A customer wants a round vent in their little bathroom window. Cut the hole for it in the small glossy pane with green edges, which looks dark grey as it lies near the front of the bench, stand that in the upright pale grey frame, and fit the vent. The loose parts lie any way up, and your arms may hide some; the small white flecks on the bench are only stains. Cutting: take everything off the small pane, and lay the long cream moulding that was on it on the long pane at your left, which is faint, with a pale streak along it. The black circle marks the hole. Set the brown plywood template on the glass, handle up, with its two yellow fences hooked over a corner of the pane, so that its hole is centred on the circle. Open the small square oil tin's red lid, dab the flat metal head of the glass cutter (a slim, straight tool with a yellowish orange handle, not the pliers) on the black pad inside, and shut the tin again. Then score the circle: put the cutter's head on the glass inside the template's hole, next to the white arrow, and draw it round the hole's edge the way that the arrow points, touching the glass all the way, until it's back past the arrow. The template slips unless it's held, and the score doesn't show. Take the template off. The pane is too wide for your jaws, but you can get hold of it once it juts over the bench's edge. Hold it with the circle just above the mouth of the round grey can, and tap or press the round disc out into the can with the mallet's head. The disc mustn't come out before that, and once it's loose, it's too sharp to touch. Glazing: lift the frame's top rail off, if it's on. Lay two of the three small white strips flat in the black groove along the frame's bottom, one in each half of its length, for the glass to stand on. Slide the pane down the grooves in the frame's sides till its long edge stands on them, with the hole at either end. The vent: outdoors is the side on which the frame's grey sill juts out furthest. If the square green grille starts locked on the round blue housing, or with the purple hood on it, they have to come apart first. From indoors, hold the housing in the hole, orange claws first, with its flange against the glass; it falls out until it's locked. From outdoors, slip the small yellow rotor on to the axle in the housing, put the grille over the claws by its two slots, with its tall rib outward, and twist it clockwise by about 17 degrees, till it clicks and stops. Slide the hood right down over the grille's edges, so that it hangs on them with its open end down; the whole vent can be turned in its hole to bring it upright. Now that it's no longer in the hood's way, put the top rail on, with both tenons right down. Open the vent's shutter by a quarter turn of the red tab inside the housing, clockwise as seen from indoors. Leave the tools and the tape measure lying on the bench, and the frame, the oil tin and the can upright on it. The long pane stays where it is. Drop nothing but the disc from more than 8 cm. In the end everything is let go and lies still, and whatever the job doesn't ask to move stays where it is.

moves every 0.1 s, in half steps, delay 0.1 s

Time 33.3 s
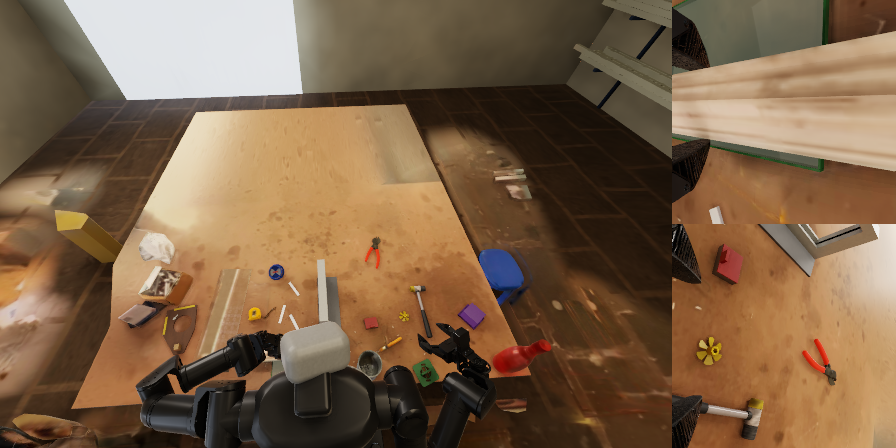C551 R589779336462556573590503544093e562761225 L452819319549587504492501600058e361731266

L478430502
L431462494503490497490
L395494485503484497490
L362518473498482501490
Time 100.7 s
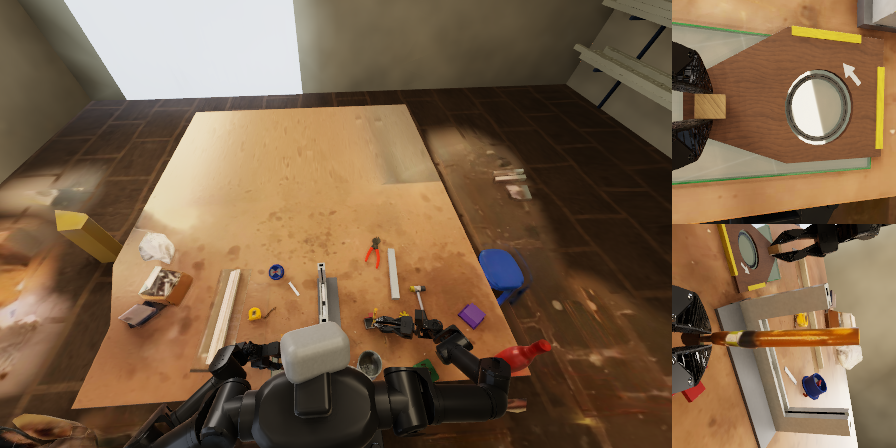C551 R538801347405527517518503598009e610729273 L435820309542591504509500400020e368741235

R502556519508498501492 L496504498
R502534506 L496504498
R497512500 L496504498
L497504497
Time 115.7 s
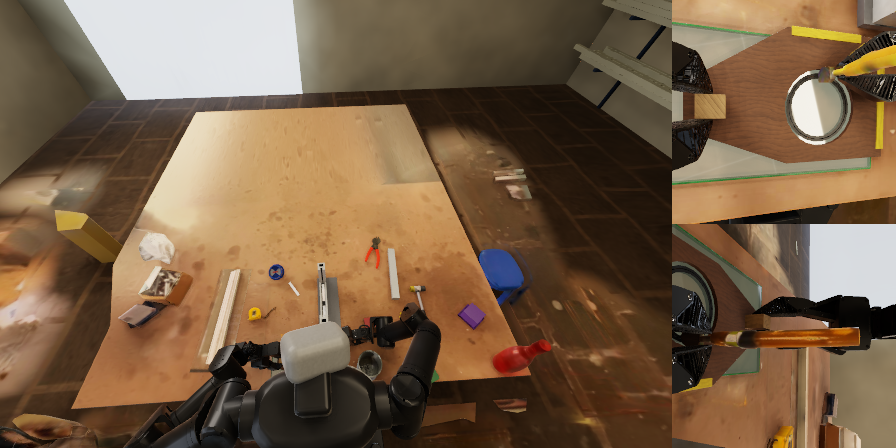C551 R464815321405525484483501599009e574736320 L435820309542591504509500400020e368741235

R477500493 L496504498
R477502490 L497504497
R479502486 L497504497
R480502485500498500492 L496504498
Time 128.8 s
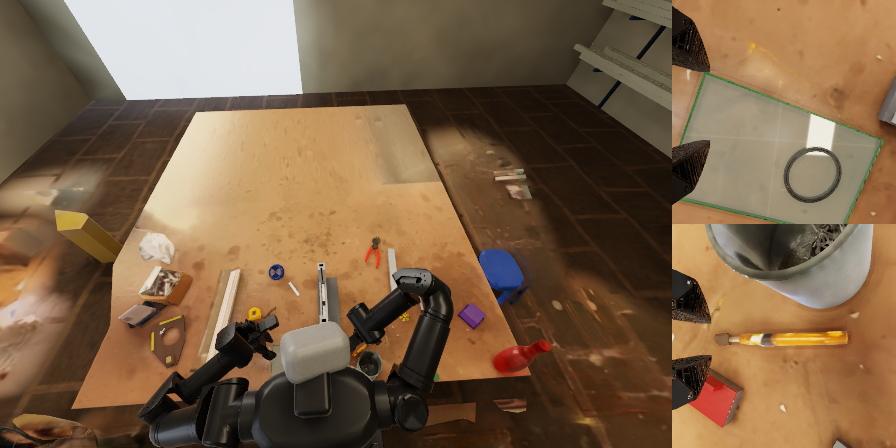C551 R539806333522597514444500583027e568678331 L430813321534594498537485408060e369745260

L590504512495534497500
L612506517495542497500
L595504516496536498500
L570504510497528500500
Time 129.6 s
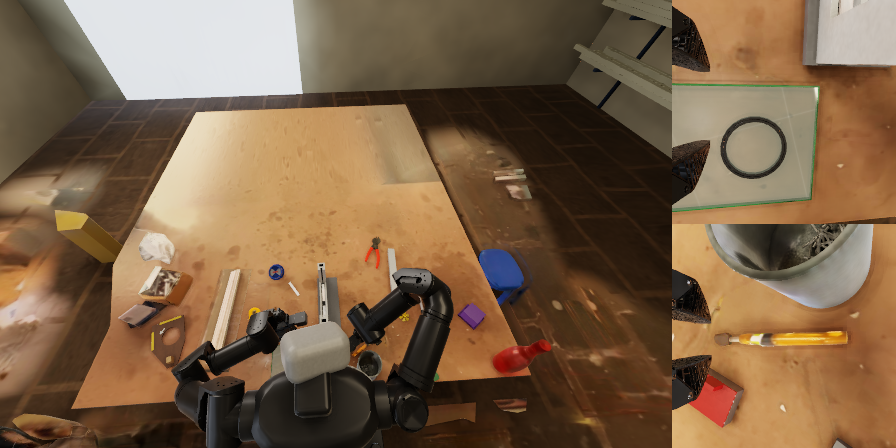C551 R539806333522597514444500583027e568678331 L452814324532593484507480402060e378749281

hold
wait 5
L502518499498498501500
L502538496497496500500
L501542492
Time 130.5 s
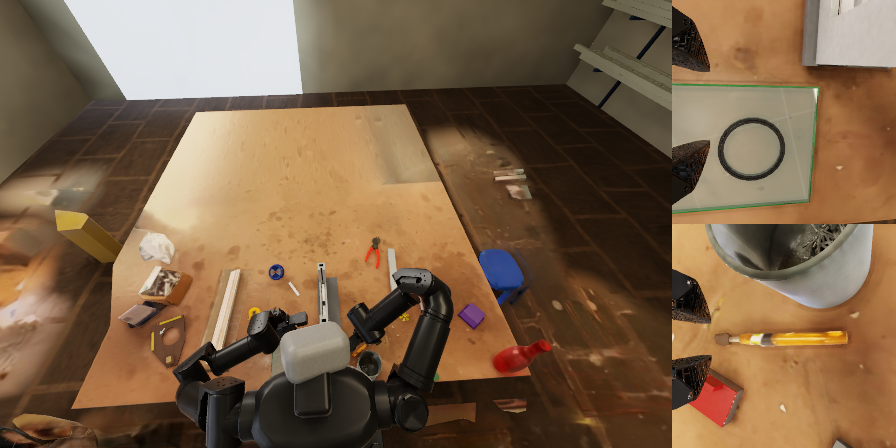C551 R539806333522597514444500583027e568678331 L453818324533593484508480402060e378750280

L499534493
L501520489
L502512483
L503504469
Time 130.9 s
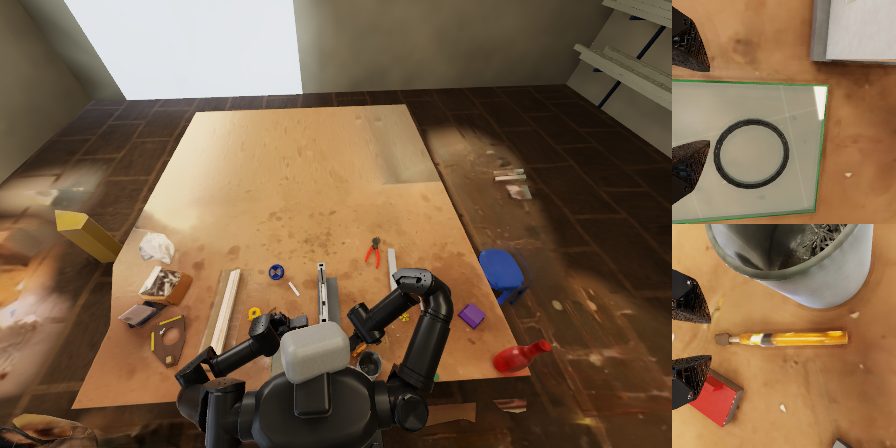C551 R539806333522597514444500583027e568678331 L453822322533593483508479403060e379752276

L502502458
L503502446
L503502441
L503502441
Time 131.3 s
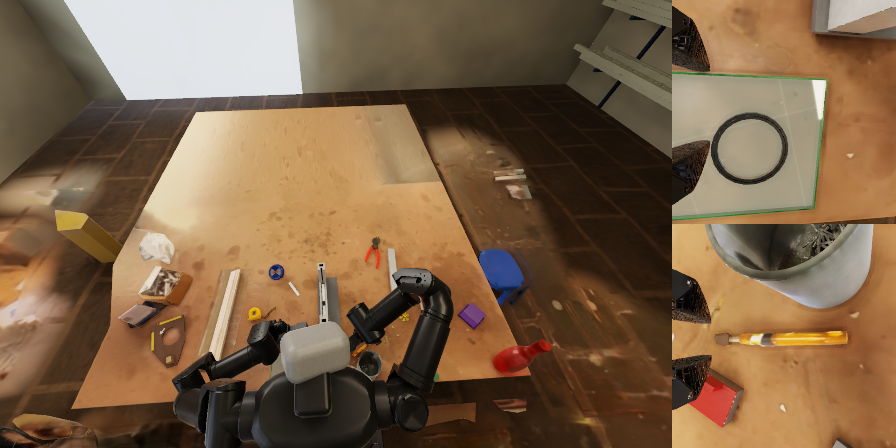C551 R539806333522597514444500583027e568678331 L454822314533593484509480402060e378753272

L503502441
L503502443e497506464
L503504443e498506463
L504504448497502500500
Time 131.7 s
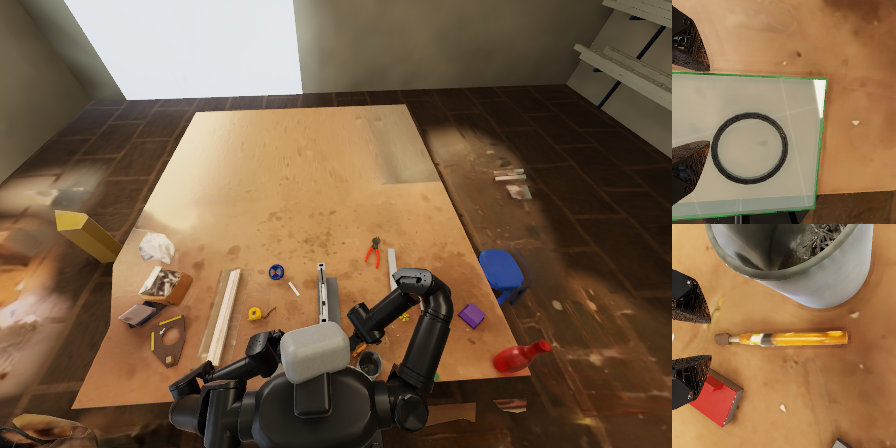C551 R539806333522597514444500583027e568678331 L455822304533593484509480402061e376753266

L502502458
L501502473
L501502486
L498494507
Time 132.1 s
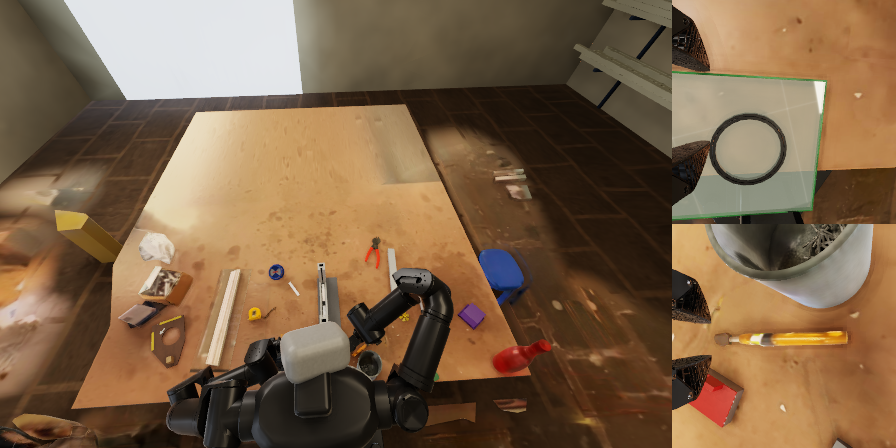C551 R539806333522597514444500583027e568678331 L455822300533593484508480402061e376753264

L497486518
L497468518
L499456508
L500470503e501500507
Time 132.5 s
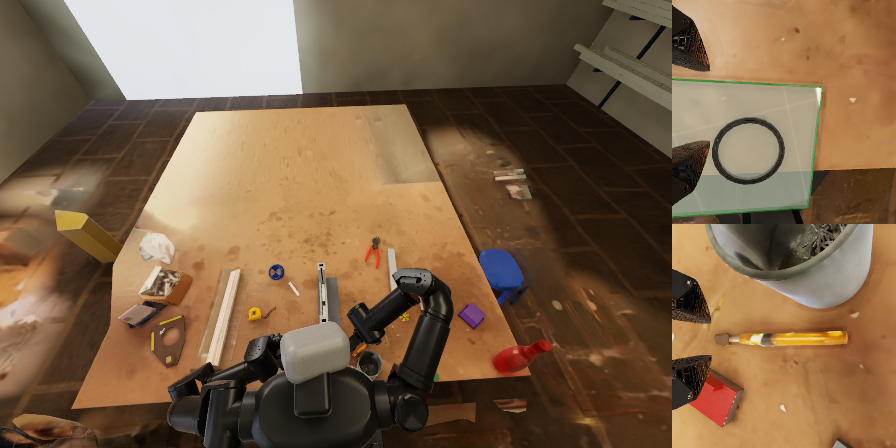C551 R539806333522597514444500583027e568678331 L455817301533593483508479403061e376752266

L500490503e503504497
L502502496
hold
hold
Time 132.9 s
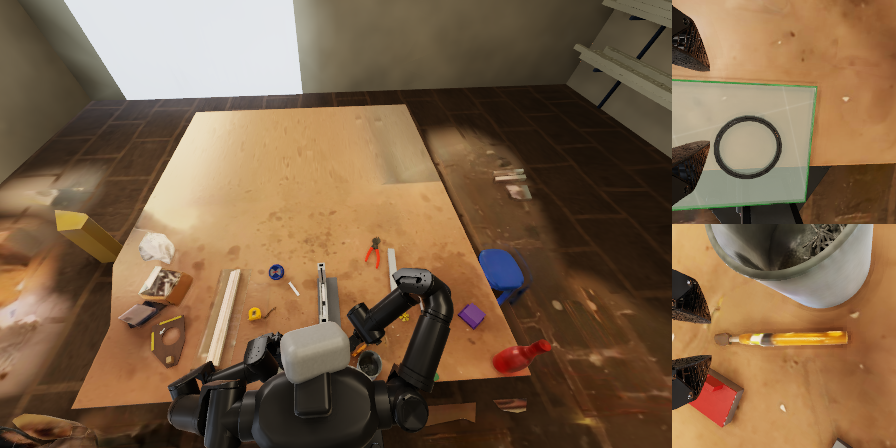C551 R539806333522597514444500583027e568678331 L455816302533593483508480402061e376752267

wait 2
L500474500500500500467
L501450502500498497467
L500448500500490490475
L497458493496482485491
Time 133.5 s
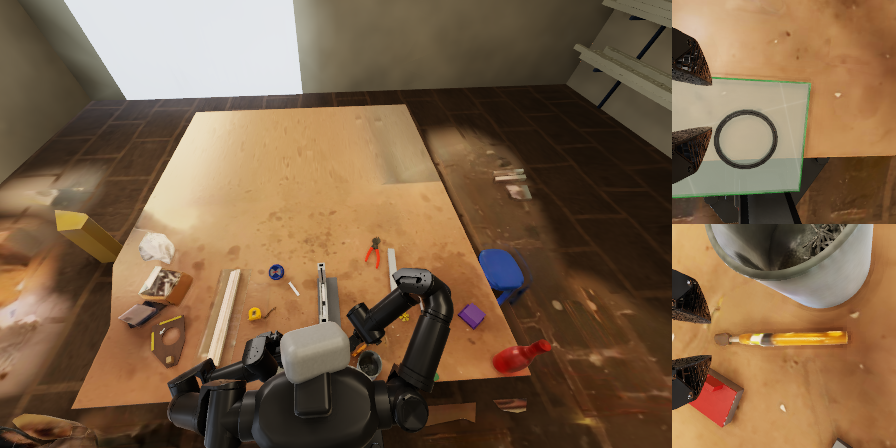C551 R539806333522597514444500583027e568678331 L456808301536592483510478403030e375751266

L494462487495478484500
L494462489495478484500
L494476487493476482500
L496488485492476481500
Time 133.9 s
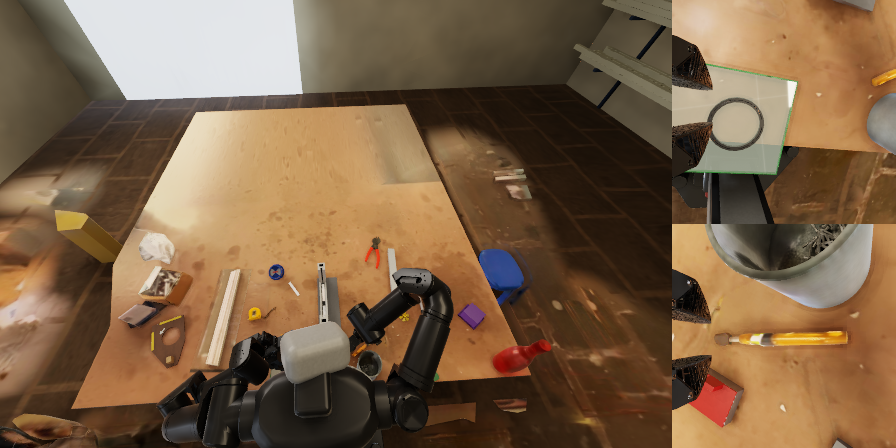C551 R539806333522597514444500583027e568678331 L455802299550586486521472406028e375752252

L495494481491474479500
L495494484492474481500
L493494475487464472500
L490490469483454463500
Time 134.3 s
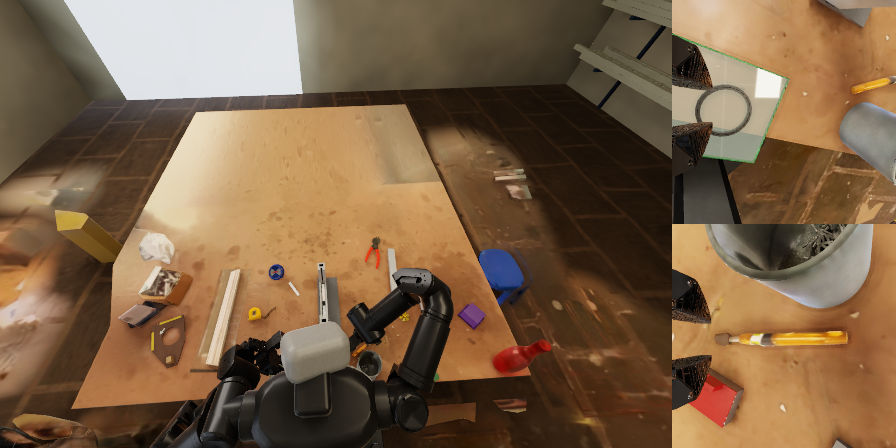C551 R539806333522597514444500583027e568678331 L455799295566574491532461413028e385754229

L481496464480448462500
L482494465483448463500
L482496465480448462500
L484498467480450462500e599456422
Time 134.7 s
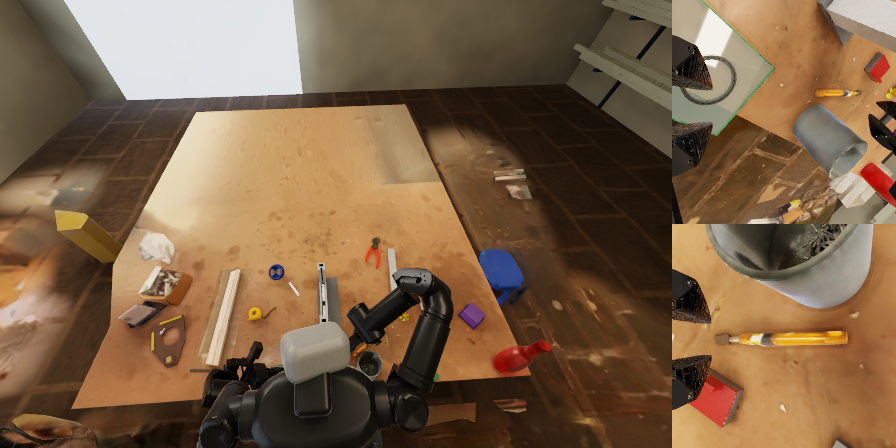C551 R539806333522597514444500583027e568678331 L454797288585552510544439434028e408750204

L485502466481450461500e585452436
L480506462481450464500
L483510463480450462500
L487510464481452461500e526440459
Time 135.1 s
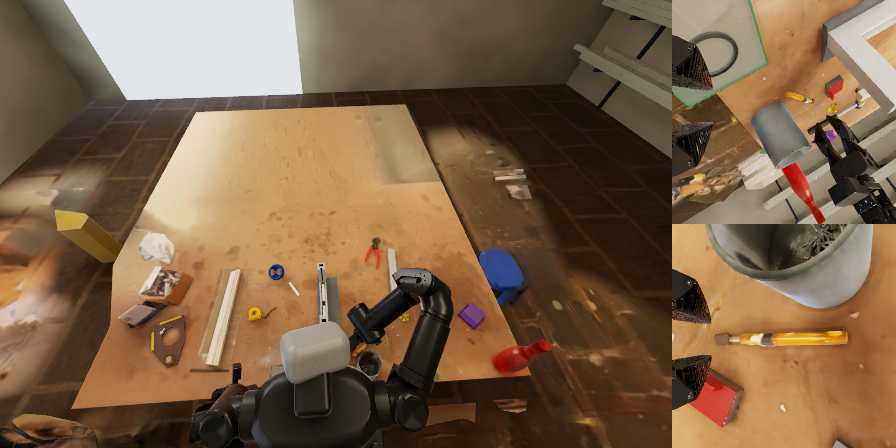C551 R539806333522597514444500583027e568678331 L452796281589528536542419458028e424741192

L484518461480452462500e498434460
L486520454480454462500
L491520454478456461500
L493520459480454460500e500458482
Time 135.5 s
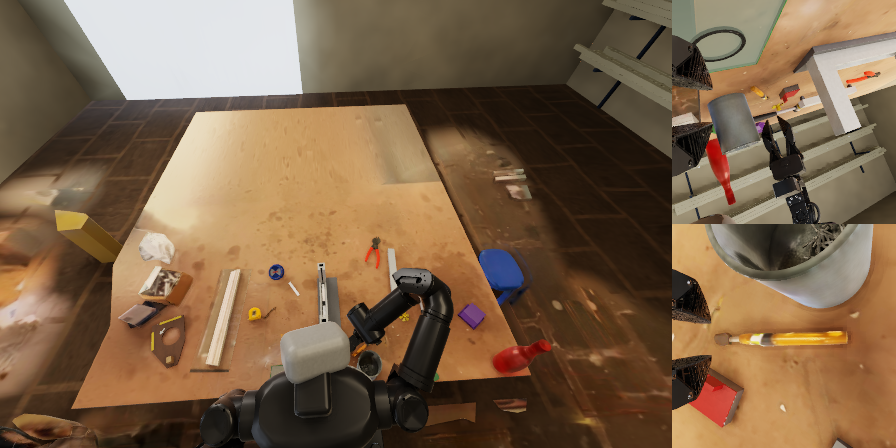C551 R539806333522597514444500583027e568678331 L448799275577510563527405482028e428731186

L493530459480454460500e497472487
L496542454480456460500
L499580467486468470500
L502612480491480479500e489574534
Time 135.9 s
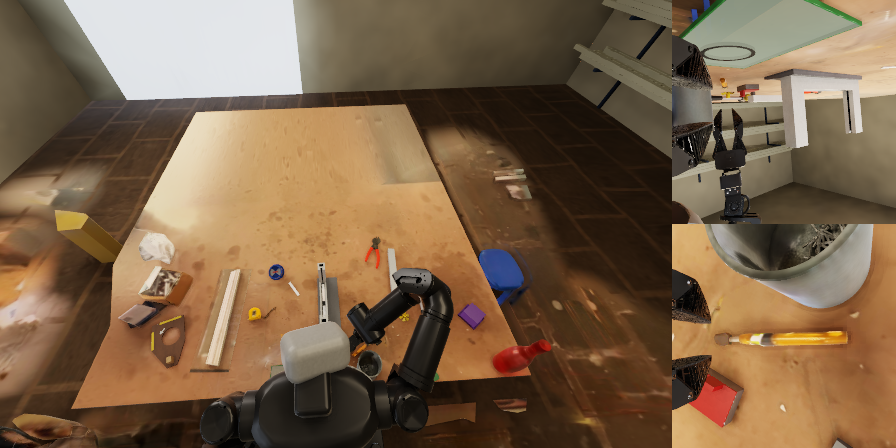C551 R539806333522597514444500583027e568678331 L446808267555501583504400499028e428730186

L503596500497490490500e472572538
L506572501
L504536502
L501512504
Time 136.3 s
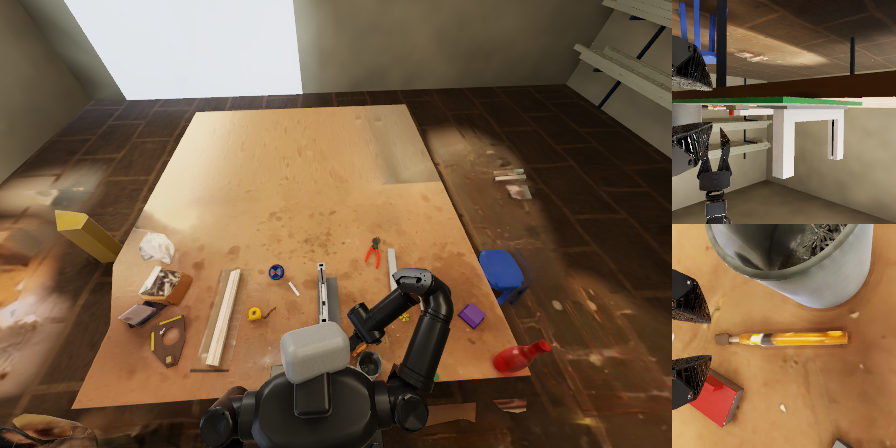C551 R539806333522597514444500583027e568678331 L446823266551500586499400501028e426740191

L501500502
hold
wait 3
L511498520
L519498536
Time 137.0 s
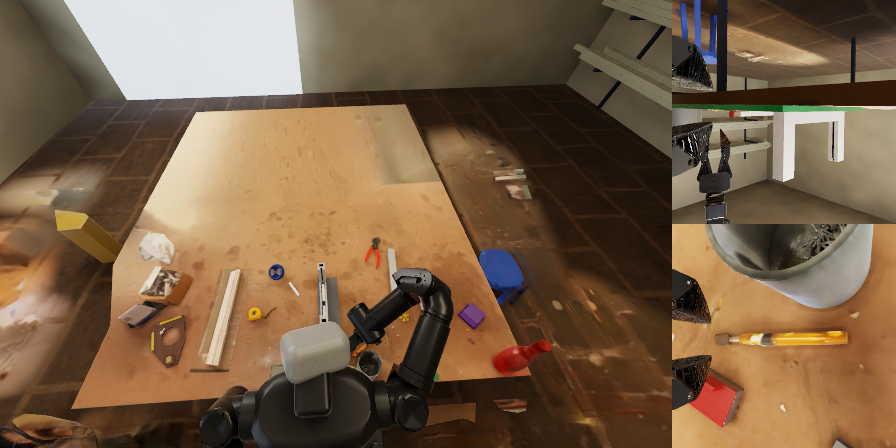C551 R539806333522597514444500583027e568678331 L447824267551501586500400501028e425741192

L525498544502502499500e482508507
L525498544e474508506
L525498531
L519496523
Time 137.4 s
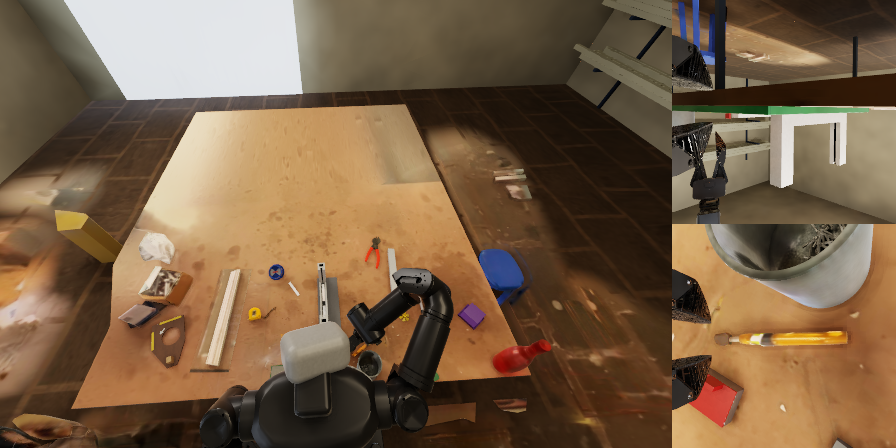C551 R539806333522597514444500583027e568678331 L452824276552500585500400500028e423743193

L511498520e477502503
L512498521e470502504
L512500508500504500473
L507498502500502500473
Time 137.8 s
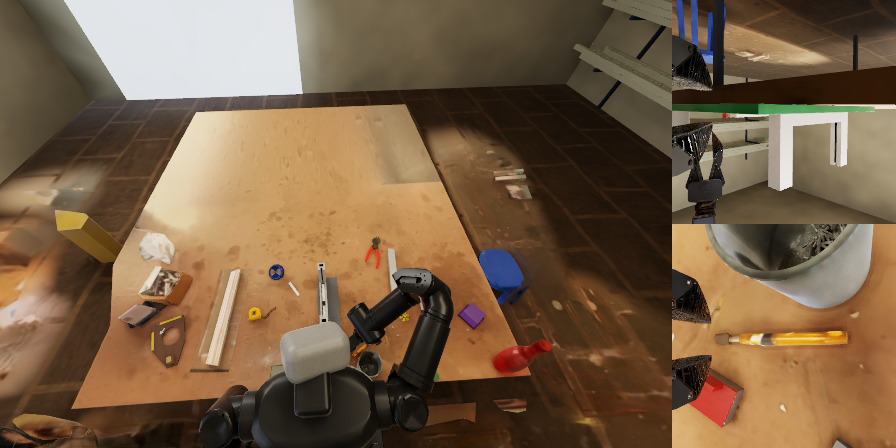C551 R539806333522597514444500583027e568678331 L454823279553500585500400500018e420743193

L500500500500500500482
hold
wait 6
R516500513498492501510 L501476502
R533502528497484503510 L501452502
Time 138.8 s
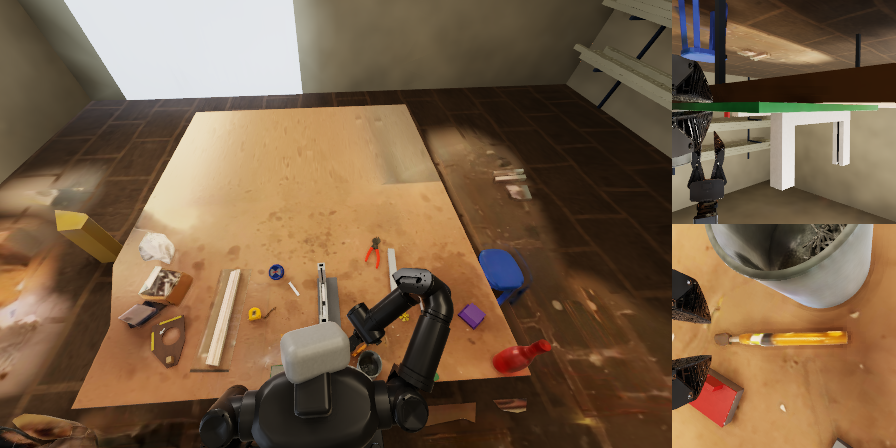C551 R539807334520597514441500581030e569676330 L454823279553501585500400501005e418741192

R555500536496484498508 L511416527502508499496e457450476
R558500540496484498500 L520398550503514500496e439450482
R557500544497484500500 L536382566506520498496
R560500542497484500500 L541382570503520497496
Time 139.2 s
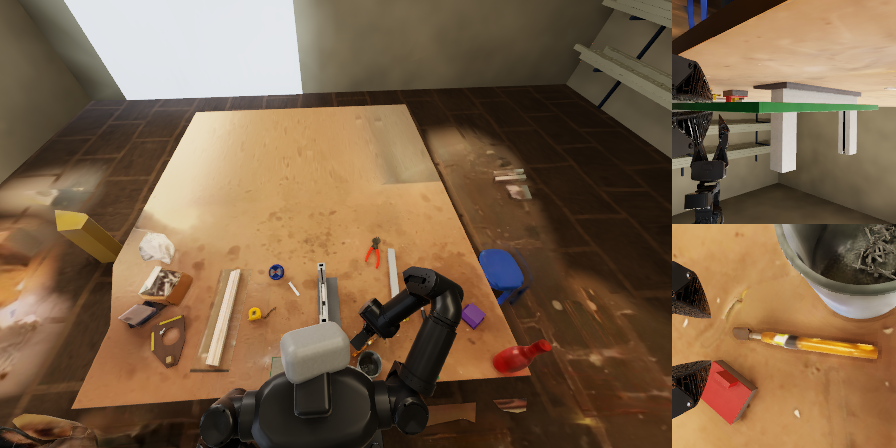C551 R547807341516598513430502572037e572668325 L458806287559502581500400502005e411734190

R560500542497482500500 L536380576506520501496
R561500543497482500500 L536380576507520499496
R559502545497484500500e526494481 L541382575506524498496
R559502545497484500500e529502484 L545382577507526499496
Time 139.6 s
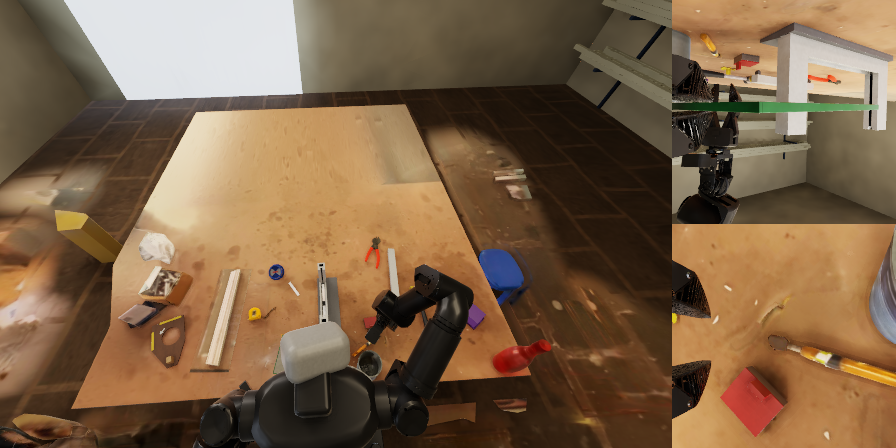C551 R557808349513598512420503560037e576664321 L466785302570502571500400504005e401734193

R575502560494474502500 L552382579508528501496
R594502578493464503500 L559386576507532499496
R613502591496464501500 L575398568509540498496
R609506584493464501500 L591410558509546498496
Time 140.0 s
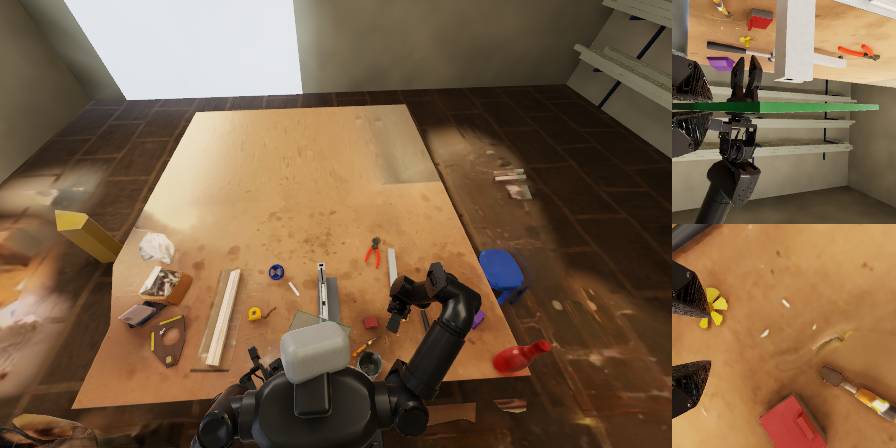C551 R572808362506599509407502537037e580667320 L478765317584502554500400503005e390746211

R587506566494472499500e512552518 L611458526509550498496
R567506554496480498500e508546516 L624502497509554498496
R545506543495480504500 L614548466502548499496
R549504545497480503500 L596564456502540496496
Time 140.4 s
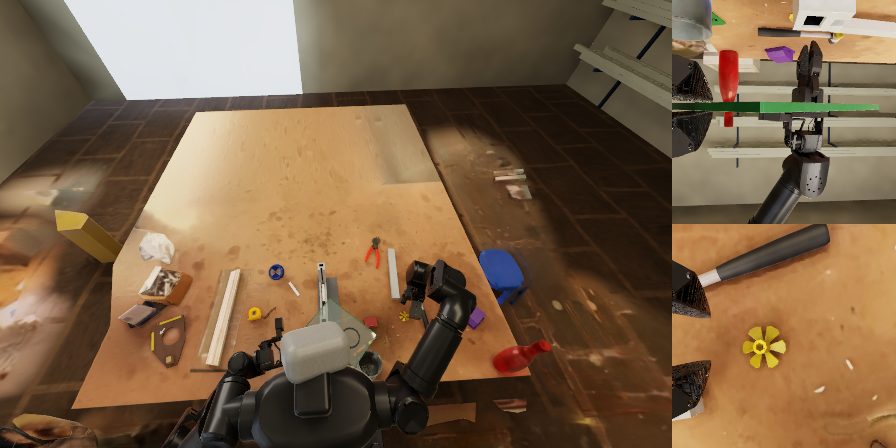C551 R587809373503600505402502519037e580676324 L500766318598501521501400499005e388761241

R548504541497482500500 L584578448500534497496
R546506540497482500500 L576574451500530497496
R544506539496480501500 L550556467499520496496
R546506537494480499500 L529538484499510496496
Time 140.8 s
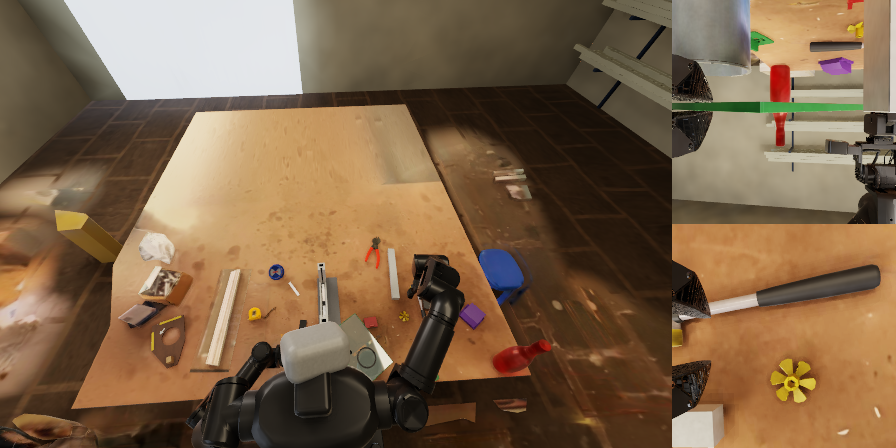C551 R596809381501600503400500504037e576686329 L514783308600501500501400500005e395767252

R543508537494482499500 L512514498
R543508537497482500500 L504494499
R531508519499490498500 L503486500
R516506500 L503486500
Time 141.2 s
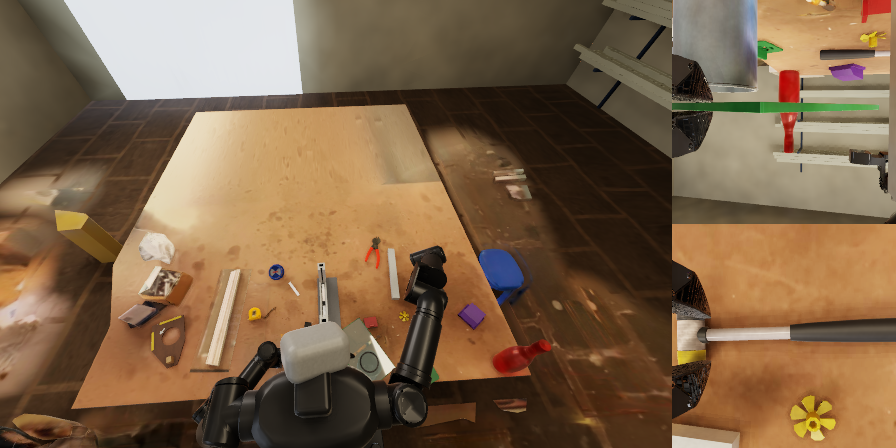C551 R604810388500600500400500493037e571698333 L515787308600501499501400500005e398768254

L501486502
L501488502
L501490502
L501492502
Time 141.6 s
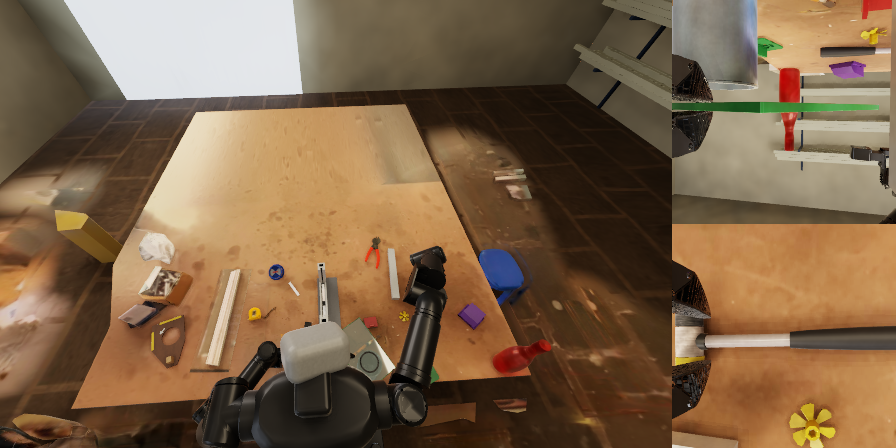C551 R604810388500600500400500493037e571699333 L515786308600500499500400500005e398768254

L501494502
hold
hold
hold
